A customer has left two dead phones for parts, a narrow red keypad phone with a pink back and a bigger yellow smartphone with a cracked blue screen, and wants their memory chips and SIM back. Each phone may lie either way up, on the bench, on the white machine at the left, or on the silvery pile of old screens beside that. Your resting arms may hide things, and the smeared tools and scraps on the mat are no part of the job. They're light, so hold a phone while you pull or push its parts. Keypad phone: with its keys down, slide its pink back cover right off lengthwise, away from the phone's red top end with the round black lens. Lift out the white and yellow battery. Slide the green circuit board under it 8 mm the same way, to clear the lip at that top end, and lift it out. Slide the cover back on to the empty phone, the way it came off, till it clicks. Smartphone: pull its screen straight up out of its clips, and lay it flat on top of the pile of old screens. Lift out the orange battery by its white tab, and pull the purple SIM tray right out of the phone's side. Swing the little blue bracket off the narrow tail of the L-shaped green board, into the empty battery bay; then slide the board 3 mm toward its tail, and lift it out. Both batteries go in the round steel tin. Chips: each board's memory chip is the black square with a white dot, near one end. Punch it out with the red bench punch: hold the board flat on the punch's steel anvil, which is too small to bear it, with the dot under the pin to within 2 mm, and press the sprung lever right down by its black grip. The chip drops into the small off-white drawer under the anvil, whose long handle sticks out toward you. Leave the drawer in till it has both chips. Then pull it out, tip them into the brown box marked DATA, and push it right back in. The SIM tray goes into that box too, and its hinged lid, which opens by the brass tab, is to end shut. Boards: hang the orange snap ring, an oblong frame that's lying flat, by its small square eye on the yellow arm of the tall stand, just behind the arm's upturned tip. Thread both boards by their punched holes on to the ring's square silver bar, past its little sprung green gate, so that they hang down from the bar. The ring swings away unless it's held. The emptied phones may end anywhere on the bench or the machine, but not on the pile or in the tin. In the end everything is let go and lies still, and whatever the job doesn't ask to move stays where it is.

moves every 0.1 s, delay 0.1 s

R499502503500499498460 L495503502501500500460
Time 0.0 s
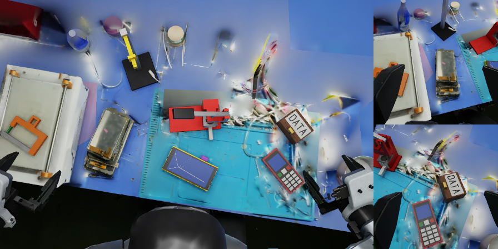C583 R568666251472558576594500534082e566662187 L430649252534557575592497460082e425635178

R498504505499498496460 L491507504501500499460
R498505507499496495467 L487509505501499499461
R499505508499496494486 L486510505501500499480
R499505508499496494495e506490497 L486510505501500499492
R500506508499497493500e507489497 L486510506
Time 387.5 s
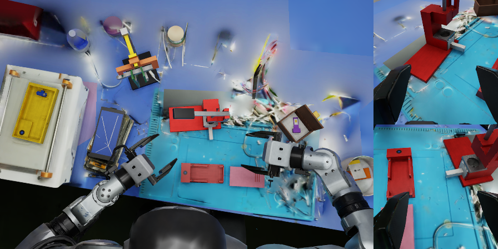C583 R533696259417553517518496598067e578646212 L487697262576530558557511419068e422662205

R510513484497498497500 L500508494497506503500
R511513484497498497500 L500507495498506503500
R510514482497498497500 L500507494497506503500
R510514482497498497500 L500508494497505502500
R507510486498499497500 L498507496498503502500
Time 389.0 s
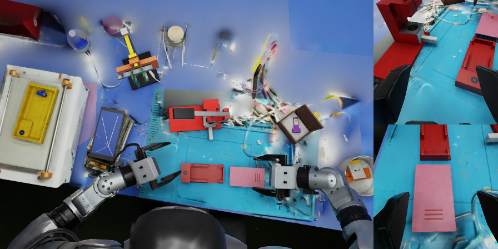C583 R540707245421561507507498600067e577648208 L492701256586537534533508406068e422662210

R502504493 L504509491497511503500
R503503495 L503510491496509503500
R502502495 L502510492497508503500
R502503494 L501509493497507503500
R502503494 L501508493497507503500
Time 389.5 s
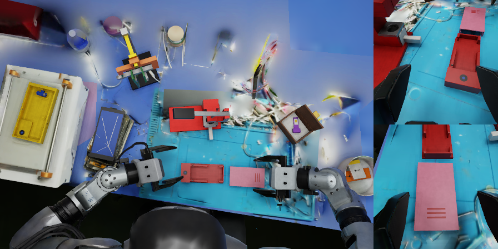C583 R540707245421561506506498600067e577649208 L495703252590540519518506402068e423663213

R502503494 L501508494497506503500
R502503494 L501508494497506503500
R502503494 L500507495498505502500
R502503494 L499506496498504502500
R502503494 L499505497498503502500
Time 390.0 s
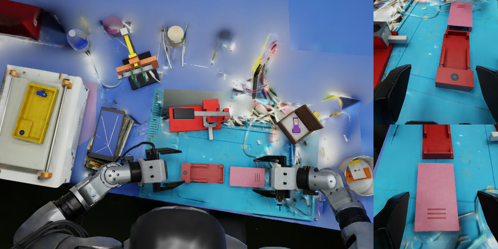C583 R540707244421561506506498600067e577649208 L497705249590543509508504400068e424664215

R502502496 L499505498499503502500
R502501497 L499506498498503502500
R501501498 L499506498498503502500
R501501498 L499505497498503502500
L499505497498503502500
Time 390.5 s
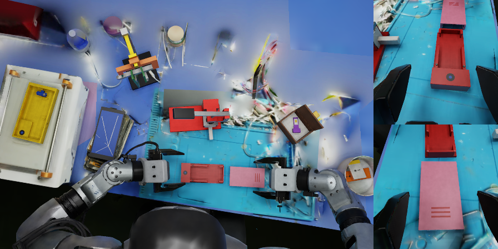C583 R540708244421562506507499600067e577649207 L498706248590544502501502400068e425665216

L500505497499503502500
L500505498499503502500
L499505497499503502500
L499505498498503502500
L499505498498502501500
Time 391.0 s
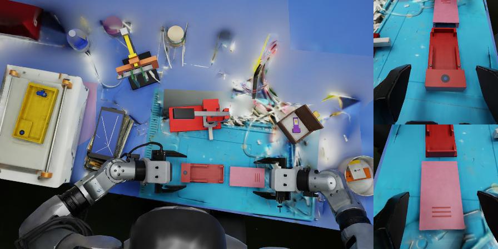C583 R540708243421562506507499600067e577649207 L499707246589545496495502400068e426666218

L499504500
L497503500
L497502501
L497501502
L497502502
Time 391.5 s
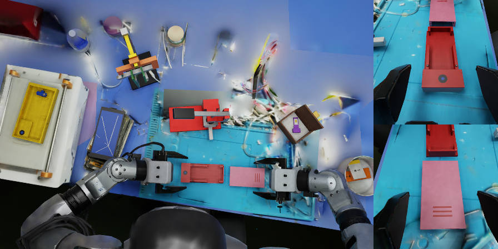C583 R540708243422562506507500600067e577649207 L499708246589545494493500400068e426666218

L497502501
L497502502
L498501502
L498501502
L497501501
L497501501
L498502501
L498502501
L497502501
L497501501
L497501502
L497501502
L497502502
L497502502
L497502502
L497501502
L497501501
L498501501
L498501501
L498501502
R499503501 L499504501
R498505500 L500506501499498501500
R498507500 L500508501
R498508500 L500508500
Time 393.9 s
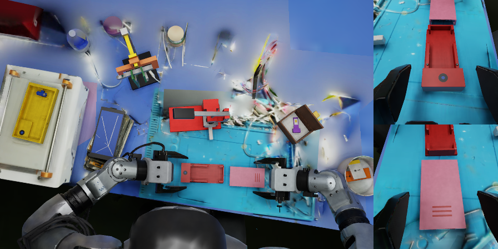C583 R540709243421562506508500600067e577650207 L499709246589546494494500400068e427667218

R497508500501500499500 L500509501499498502500
R497507500 L500507501
R497506500 L500507501499498501500
R497506499 L499507501
R498506500 L500506501499498501500
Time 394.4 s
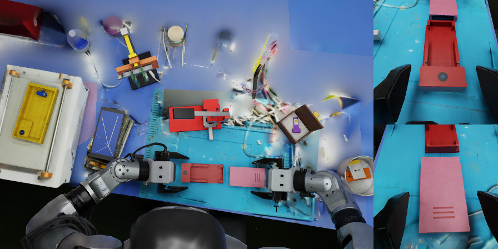C583 R540711243422562507508499600067e576651207 L500712246588547495495498400068e428668218

R498504500 L499504501
R498504500 L499504500
R499504500 L498506500
R499505500 L499507501
R499505500 L499506500
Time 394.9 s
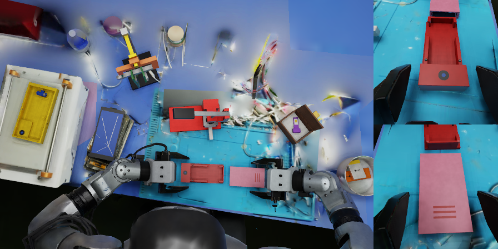C583 R540713243422562507509499600067e576653207 L500713246588547495496498400068e428669218

R498505500 L499506500
R498505500 L498505500
R498506499 L499506500
R498505499 L498505500
R499503499 L499504500
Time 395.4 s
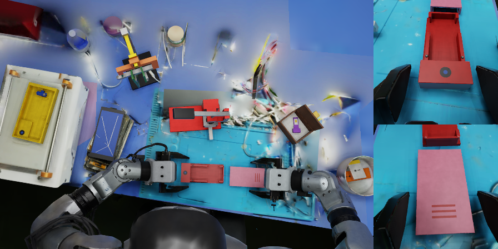C583 R539715244422562508509499600067e575654208 L500715246588547496496498400068e429670218

L498502500
R498501499
R498501500
R498501500
R498500499
R498500499
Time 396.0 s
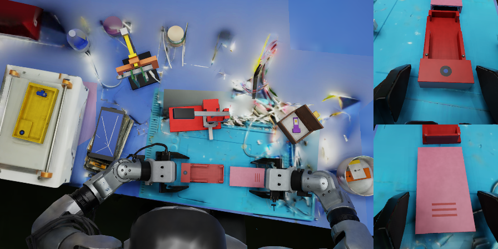C583 R540715244422562507509499600067e575655208 L500715246588547496496498400068e429670218

R498500499
R498501499
R498501499
R498501499
R498501499
R498501499
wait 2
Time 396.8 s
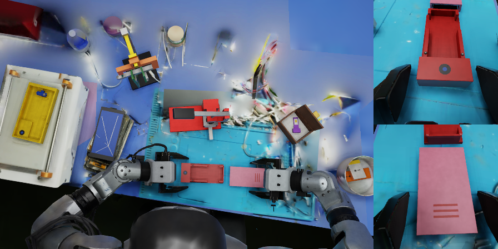C583 R539715243422562507508499600067e575655208 L500716246588547496497498400068e429670218

hold
R500499500500500499467 L500500501500500500466
R500499500500500500467 L500500500500500500466
R500500500500500500479 L500500500500500500478
R501501500500500500485 L501500500500500500485
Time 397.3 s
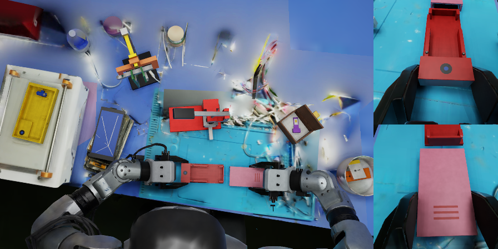C583 R539715243422562506507499600050e575655208 L500716246588547496497498400050e429670218

R501500500500500500485 L501500500500500500485
R501500500500501499485 L501500500500500500485
hold
hold
hold
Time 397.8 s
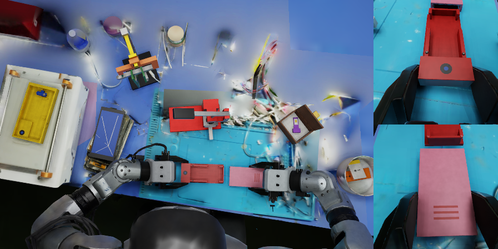C583 R539715243422562507508499600050e575655208 L500716246588547496497498400050e429670218

hold
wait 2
R500499501500499500490
R500498502
R499497503500498501490
R499496504
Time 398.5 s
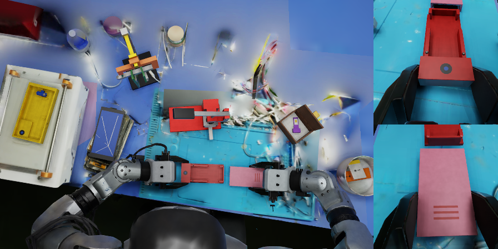C583 R539715243423563506507499600050e575655208 L500716246588547496497498400050e429670218

R498495505
R497495504500499502490
R497494505
R498495505
R497496503
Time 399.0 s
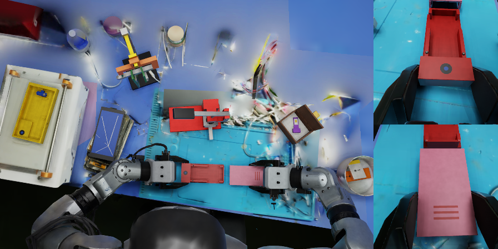C583 R539714244422563504505500600050e575654209 L500716246588547496497498400050e429670218

R495497503
R494497503
R494498502
R494498502
R495499501
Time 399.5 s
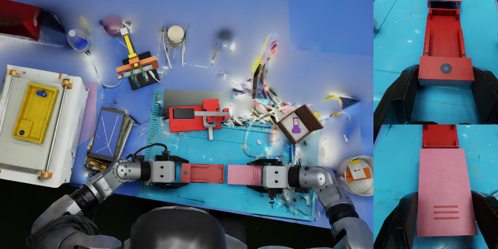C583 R537713245422562504505500600050e575654209 L500716246588547496497498400050e429670218

R495500500
R495500500
R496500500
R496500500
R495499500
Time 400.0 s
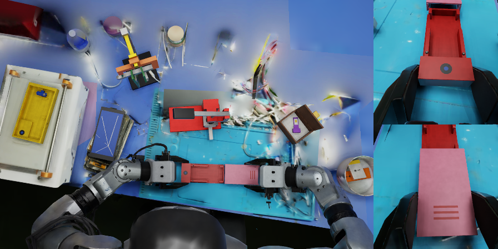C583 R535713245422562504505500600050e575654209 L500716246588547496497498400050e429670218

R495499500
R495499500
R494499501
R494499501
R494499501
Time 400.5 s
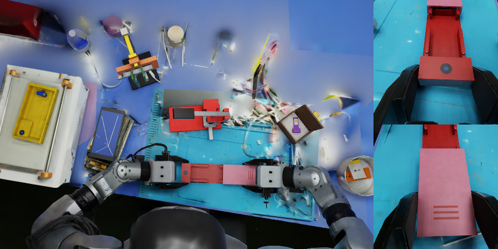C583 R534714245422563504505500600050e575654209 L500716246588547496497498400050e429670218

R493498501
R493498501
R494498501
R496498501
R496498501
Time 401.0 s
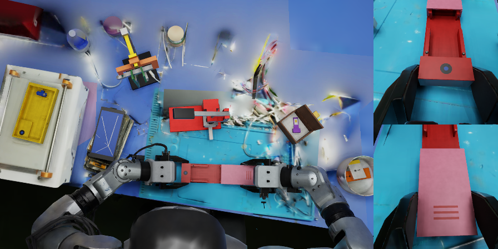C583 R533714245422563504505500600050e575654209 L500716246588547496497498400050e429670218

R497498501
R497498501
R497498501
R497498501
R497498501
R497498501
R497498501
R497498501
R497498501
R497498501
R498498501
R498498501
R498498501
R498498501
R498498501
R499499501
R499499501
R499499501
R499499501
R499499501
R499499501
R499499501
R494499501
R490499501
R485499501
R483500500
R482501500
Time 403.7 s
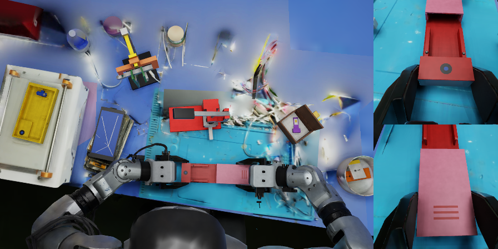C583 R529713245421562504505500600050e575654209 L500716246588547497497498400050e429670218

R486501500
R487501500
R487501499
R486502499
R486501500
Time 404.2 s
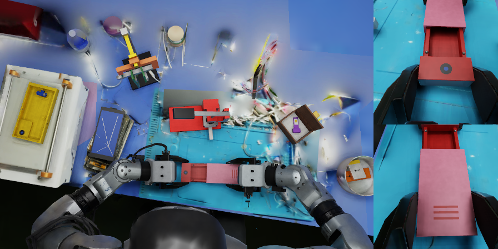C583 R523713245421562504505500600050e574655210 L500716246588547497497499400050e429670218

R487501500
R489501500
R490501500
R490501500
R491501500
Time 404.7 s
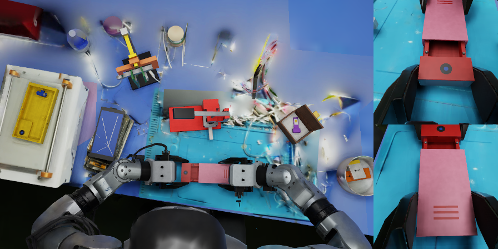C583 R518713246421562504505500600050e573657211 L500716246588547497497498400050e429670218

R492501500
R493501500
R493500500
R494500500
R494500500
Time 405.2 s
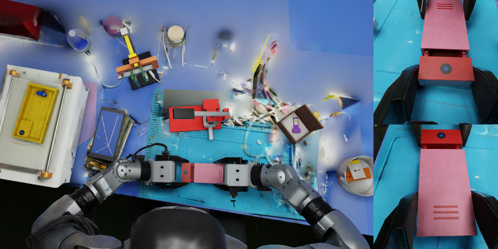C583 R515713246422562504505500600050e573658211 L500716246588547497497498400050e429670218

R494500500
R493500500
R493500500
R494500500
R494500500
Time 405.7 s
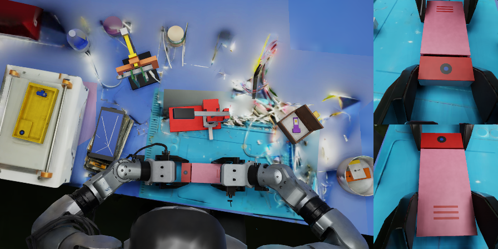C583 R514713246422562504505500600050e573658212 L500716246588547497497499400050e429670218

R494500500
R493499500
R492499500
R491499500
R491499500
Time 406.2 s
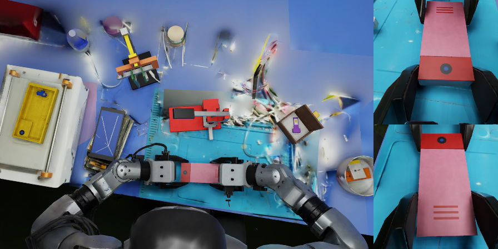C583 R513713246423563504505500600050e572659212 L500716246588548497497499400050e429670218

R492499500
R492498500
R493499500
R493498500e497506497
R493498500
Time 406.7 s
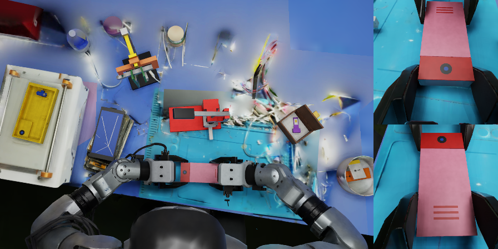C583 R513714246423564504505500600050e572659212 L500716246588548497497499400050e429670218

R493498500 L502500499
R493498500 L502500499
R493498500 L502500499
R493498500 L502499499
R493498500 L502500499
R497499500 L501500500
R501499500500500500490 L499500501500500500490
R500499500500500500518 L500500501500500500518
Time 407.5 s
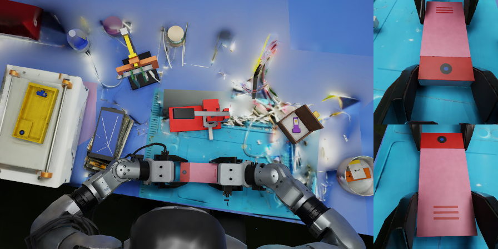C583 R513714246423564504505500600050e572659212 L499716246588548496496499400050e429670218

R499499500500500500518 L500500502500499500518
R500500500499501500514 L500499502500500500514
L501498501
L501497501
R501502499 L502497502
